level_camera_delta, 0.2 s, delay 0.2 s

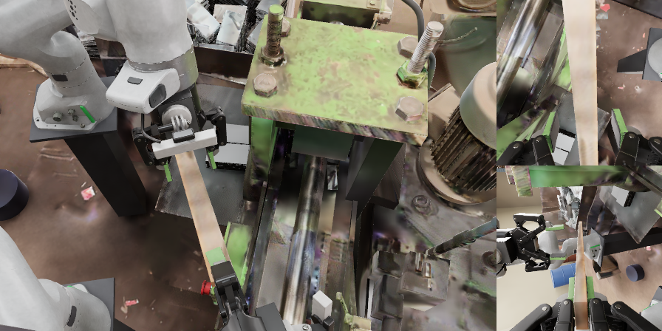R -43 590 172, -30 35 89, 11 94 -34, 13. L -96 607 333, 10 94 -33, -95 -1 -31, 68. Camera 974, 0 87 49, 100 0 0

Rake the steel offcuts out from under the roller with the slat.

R490495475500510500487 L492458520500500499507
